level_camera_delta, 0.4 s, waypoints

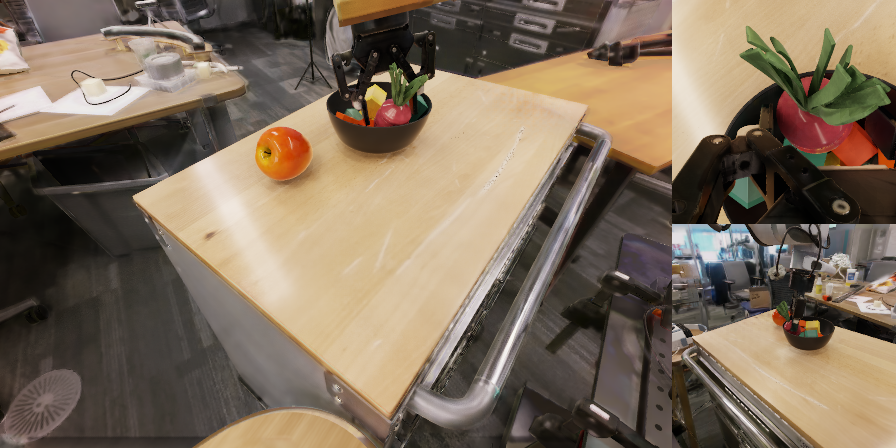R 76 232 469, 18 97 -18, -98 16 -11, 69. Camera 299, -2 70 71, 100 3 0

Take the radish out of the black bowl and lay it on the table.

R501499500500500500460
